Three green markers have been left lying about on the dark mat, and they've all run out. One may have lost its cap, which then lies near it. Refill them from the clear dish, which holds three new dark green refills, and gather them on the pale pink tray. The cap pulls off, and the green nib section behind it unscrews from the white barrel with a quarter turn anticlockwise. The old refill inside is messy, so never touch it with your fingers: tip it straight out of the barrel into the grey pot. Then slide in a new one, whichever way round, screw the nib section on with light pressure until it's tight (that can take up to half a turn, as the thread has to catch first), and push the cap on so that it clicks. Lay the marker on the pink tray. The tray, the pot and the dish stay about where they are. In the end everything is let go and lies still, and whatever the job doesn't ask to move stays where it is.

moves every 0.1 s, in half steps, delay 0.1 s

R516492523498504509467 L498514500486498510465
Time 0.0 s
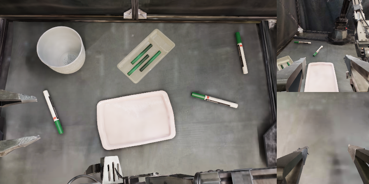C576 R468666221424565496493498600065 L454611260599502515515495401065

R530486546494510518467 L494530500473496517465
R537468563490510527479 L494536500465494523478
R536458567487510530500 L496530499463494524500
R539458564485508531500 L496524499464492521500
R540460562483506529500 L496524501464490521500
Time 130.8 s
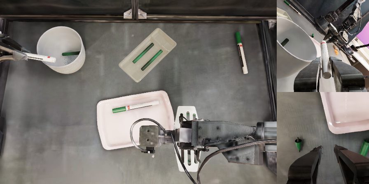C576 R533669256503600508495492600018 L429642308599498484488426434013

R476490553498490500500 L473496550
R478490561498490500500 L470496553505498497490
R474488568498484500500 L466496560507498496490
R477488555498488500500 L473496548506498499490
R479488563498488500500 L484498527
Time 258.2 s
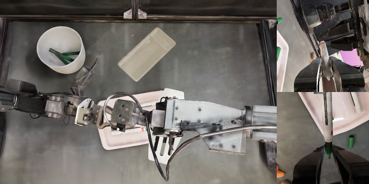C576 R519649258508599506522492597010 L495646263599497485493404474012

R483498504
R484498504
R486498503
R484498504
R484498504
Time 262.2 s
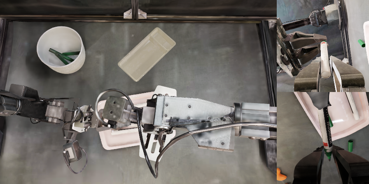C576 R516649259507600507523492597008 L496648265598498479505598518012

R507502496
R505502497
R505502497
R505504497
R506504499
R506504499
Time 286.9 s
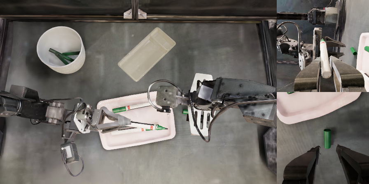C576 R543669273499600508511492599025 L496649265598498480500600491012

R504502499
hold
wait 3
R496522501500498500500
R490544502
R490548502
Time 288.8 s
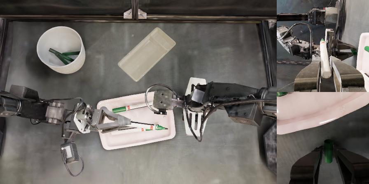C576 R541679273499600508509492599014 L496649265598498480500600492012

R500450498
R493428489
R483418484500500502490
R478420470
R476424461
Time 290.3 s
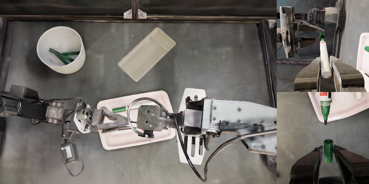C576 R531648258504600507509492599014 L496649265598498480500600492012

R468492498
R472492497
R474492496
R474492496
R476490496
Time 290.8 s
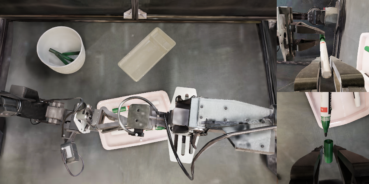C576 R527649259504600507509492599014 L496649265598498480500600492012

R483492496
R486492495
R488492493
R490490492
R490492494
R488490495
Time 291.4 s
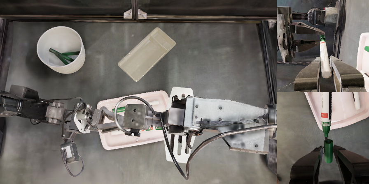C576 R526648258504600507509492599014 L496649265598498480500600492012

R491492498
R496496499
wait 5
R500504500500498500490
R500508500500496500490
R496506501
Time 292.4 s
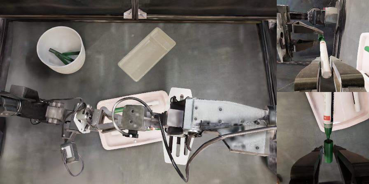C576 R525648258503600508508492599014 L496649265598498480500600492012

R494506501
R490504501
R486502501
R486500501
R488500501
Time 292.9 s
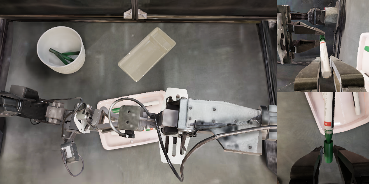C576 R522649258503600508508492599014 L496649265598498480500600492012

R492500502
R496498501
hold
hold
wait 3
R496500501
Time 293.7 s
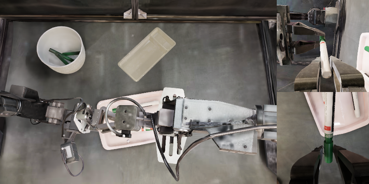C576 R522649259503600508507492599014 L496649265598498480500600492012

R494500501
R492502502
R492502502
R490500502
R488500503
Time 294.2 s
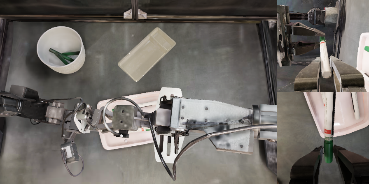C576 R520649259503600508507492599014 L496649265598498480500600492012

R486500503
R486500503
R483498504
R481498505
R486498503
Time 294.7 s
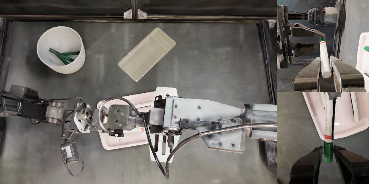C576 R518649259505600507507492599014 L496650265598498480500600492012

R486498501
R488498501
R488498503
R488498501
R488498503
R488498503
R488498501
R486498501
R488498501
R486498501 L500498500500498498521
R486498503 L500498500500498498521
R488496501 L500500498500500498516
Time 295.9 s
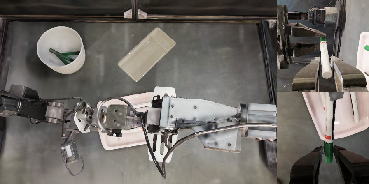C576 R516649259503600508507492599014 L496649265598497481501600491031

hold
L499506496
L500506500
L500506498
L472504505
L446504507
R518510506500498498490 L425504515
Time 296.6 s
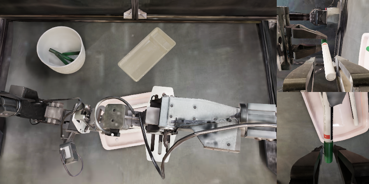C576 R516649259503600508507492599014 L493649264598497479502600492031

R535520510500494500490 L417500521
R524540523500488500490 L436476502502492501500
R502548534501482504490 L456456480506486500500
R488560542500478502490 L467444461508486500500
R486570541500478500490 L470446454506488500500
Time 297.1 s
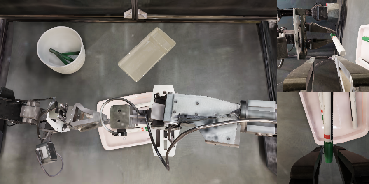C576 R517658264500600508493492599014 L480642263599497486502600496031

R485570539500478500490 L469450460505486503500
R483570537500476500490 L472450464505486503500
R485566529500478502490 L472452464500488502500
R487556524500484502490 L474458469497490503500
R492540517500490502490 L479470481495492503500
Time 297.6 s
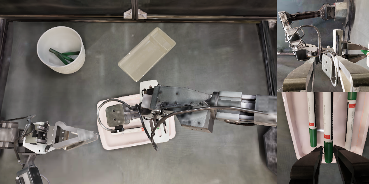C576 R514671270498600508477492597014 L476631254600497493503600498031

R499530511 L482478486495494503500
R501520506 L487484489493496504500
R501516506 L488488486493498504500
R505514505 L489492490495498503500
R505512505 L490492492
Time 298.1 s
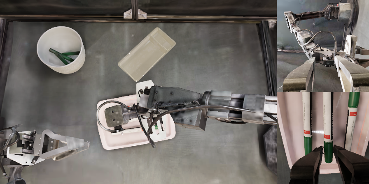C576 R512675271497600508475491596014 L473626251600497496503600494031

R507512504 L492494494495498503500
R507512502 L493500496
R507516504 L495504497
R509520504 L498508500
R509516502 L498510500
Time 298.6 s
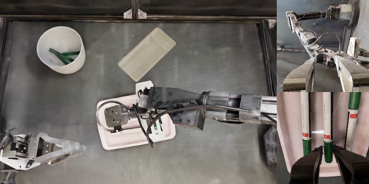C576 R512677271497600508475491596014 L472624250600497496502600491031

R511510503 L498510500
R509506502 L498510500
R511506501500500498514 L498508500
R509506502500500498508 L500506500
R509506504500500498506 L500504500
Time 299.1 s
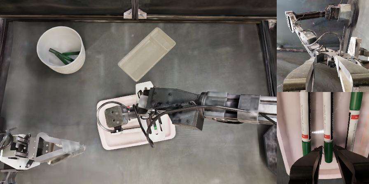C576 R512677271497600508475491596023 L472625250600498496502600491031

R507504502
R506504500
hold
hold
hold
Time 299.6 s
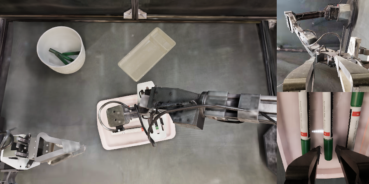C576 R513678272498600508475492596022 L472625250600499497501600491031

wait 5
R512482497
R525466494
R532450490
R533442492
R535442491
R534442489
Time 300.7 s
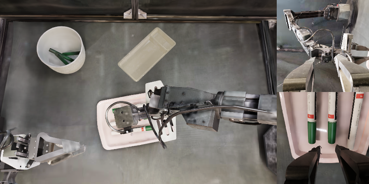C576 R520670270498600508475492596022 L472625250600499496501600491031

R521460495
R508478498
R502490500
R500492498
R498492499
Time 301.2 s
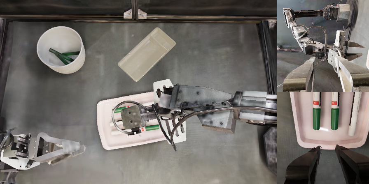C576 R523666269498600508475492596022 L472625250600499496501600491031

R500492500
R498494500
hold
hold
hold
hold
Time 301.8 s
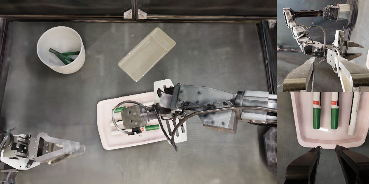C576 R523666269498600508475492596022 L472625250600499496501600491031

hold
hold
hold
hold
hold
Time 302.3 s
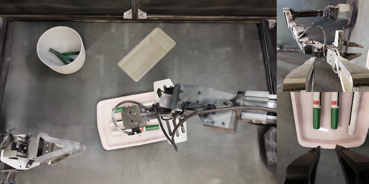C576 R523666269498600508475492596022 L472625250600499496501600491031

hold
hold
hold
hold
hold
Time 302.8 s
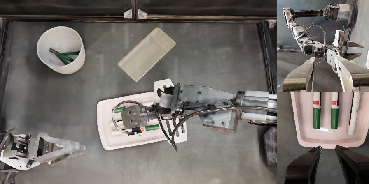C576 R523666269498600508475492596022 L472625250600499496501600491031

done
